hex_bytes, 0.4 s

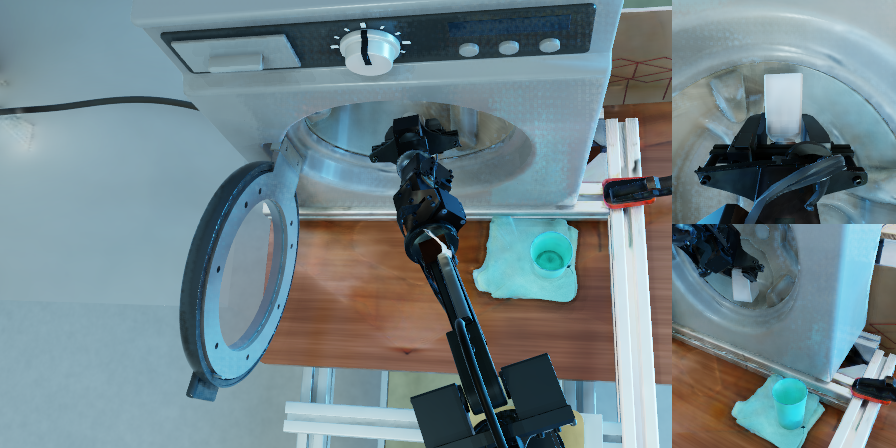R -98 807 359, -7 70 71, -99 1 -11, 31. Camera 976, -22 93 29, 97 23 0

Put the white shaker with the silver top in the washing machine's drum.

79F7C28B4828800832B1F
